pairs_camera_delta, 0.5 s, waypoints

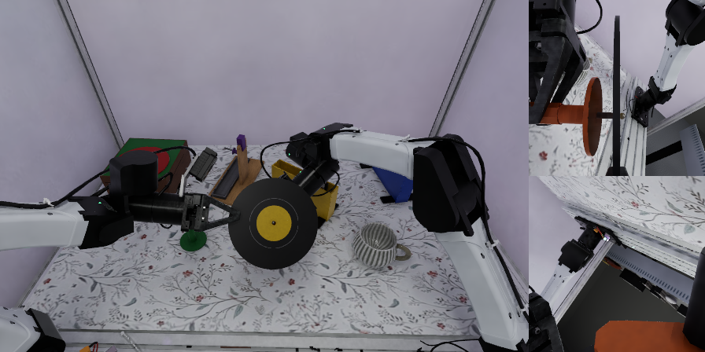R 11 93 647, -73 66 -16, 67 74 2, 20. L -58 75 561, 98 12 13, 14 -5 -99, 3. Camera 654, -2 -76 -65

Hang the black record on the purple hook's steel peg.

R: position x=-2 y=+1 z=+0 rotation rx=+0.6 ry=+0.2 rz=+0.4 grip=-20 | L: position x=+1 y=+0 z=-18 rotation rx=+0.5 ry=+2.8 rz=+0.7 grip=-3
